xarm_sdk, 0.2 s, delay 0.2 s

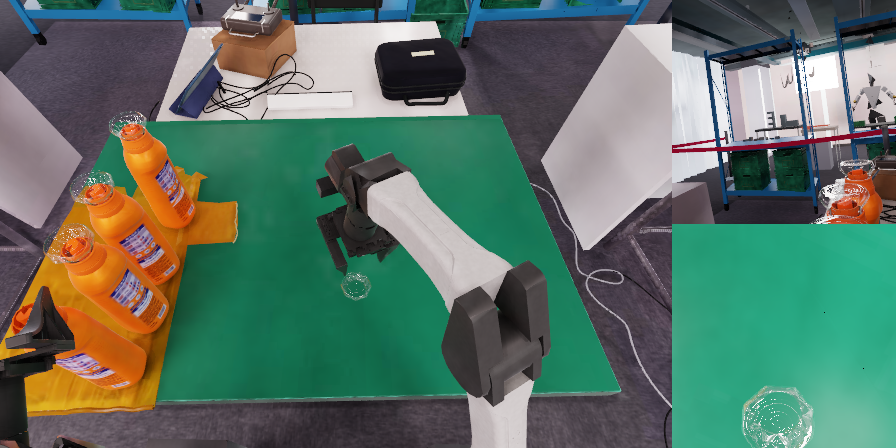R 358 -56 105, 18 9 -98, 41 -91 -1, 74. L 180 386 317, 89 30 34, 36 -92 -12, 74. Camera 11 -16 727, 58 2 -81, 2 -100 -1
right.set_servo_cartesian([358.2, -56.2, 105.1, -179.5, -11.7, 23.9])
right.set_gripper_position(850)
left.set_servo_cartesian([179.6, 385.8, 317.1, -19.9, -68.7, -139.9])
left.set_gripper_position(850)

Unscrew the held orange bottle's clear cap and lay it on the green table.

right.set_servo_cartesian([357.9, -57.4, 117.8, -179.1, -13.4, 24.8])
left.set_servo_cartesian([178.8, 379.6, 330.1, -24.1, -66.8, -136.4])
